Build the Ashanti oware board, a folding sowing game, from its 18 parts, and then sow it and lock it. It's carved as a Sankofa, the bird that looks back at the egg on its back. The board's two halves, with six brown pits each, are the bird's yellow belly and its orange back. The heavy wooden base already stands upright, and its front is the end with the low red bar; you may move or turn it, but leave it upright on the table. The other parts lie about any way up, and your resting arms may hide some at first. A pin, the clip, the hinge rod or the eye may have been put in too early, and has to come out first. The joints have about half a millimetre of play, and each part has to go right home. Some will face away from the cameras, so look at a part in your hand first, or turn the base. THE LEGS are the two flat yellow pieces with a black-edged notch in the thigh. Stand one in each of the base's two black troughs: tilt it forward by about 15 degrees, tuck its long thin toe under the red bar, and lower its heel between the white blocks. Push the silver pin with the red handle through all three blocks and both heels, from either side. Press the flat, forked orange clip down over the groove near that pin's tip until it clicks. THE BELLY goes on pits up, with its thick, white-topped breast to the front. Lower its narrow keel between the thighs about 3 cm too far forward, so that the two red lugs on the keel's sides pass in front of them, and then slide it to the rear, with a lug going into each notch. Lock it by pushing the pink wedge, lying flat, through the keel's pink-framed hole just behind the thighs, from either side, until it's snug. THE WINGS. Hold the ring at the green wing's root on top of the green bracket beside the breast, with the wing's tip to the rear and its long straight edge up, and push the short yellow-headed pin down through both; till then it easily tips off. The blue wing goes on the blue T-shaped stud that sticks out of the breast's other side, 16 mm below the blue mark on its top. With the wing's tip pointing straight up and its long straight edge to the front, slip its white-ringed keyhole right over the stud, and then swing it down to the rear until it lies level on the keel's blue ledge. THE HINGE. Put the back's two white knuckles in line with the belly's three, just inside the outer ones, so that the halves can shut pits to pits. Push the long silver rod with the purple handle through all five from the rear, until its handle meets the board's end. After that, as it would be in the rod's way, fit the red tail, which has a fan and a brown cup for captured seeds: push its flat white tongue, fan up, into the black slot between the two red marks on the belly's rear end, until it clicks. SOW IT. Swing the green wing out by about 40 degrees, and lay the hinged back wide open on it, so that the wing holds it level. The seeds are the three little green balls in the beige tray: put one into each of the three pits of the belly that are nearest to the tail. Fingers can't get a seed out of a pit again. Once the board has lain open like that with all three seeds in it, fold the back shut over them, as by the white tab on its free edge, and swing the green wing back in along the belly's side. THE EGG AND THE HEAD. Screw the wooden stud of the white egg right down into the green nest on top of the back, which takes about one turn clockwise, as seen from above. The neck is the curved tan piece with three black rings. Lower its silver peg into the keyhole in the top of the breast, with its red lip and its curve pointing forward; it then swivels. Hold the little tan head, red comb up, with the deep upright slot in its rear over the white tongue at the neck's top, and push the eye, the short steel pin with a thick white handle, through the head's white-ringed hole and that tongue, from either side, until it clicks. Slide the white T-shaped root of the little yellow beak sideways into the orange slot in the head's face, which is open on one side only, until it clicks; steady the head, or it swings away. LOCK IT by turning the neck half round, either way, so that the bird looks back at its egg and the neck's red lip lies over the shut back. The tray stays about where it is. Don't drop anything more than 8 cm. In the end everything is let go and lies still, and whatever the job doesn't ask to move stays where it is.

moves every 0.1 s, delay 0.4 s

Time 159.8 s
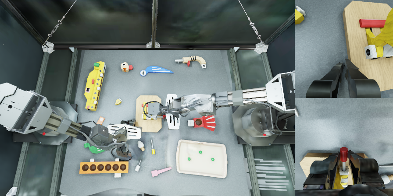C571 R521704296475597500499500400014 L483707293527583549596477487000

R498497500
R498497500
R498498500
R498498500
R498498499
R498498500
R498498500
R498498499
R498498500
R498498499
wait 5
R496500500
R492500500
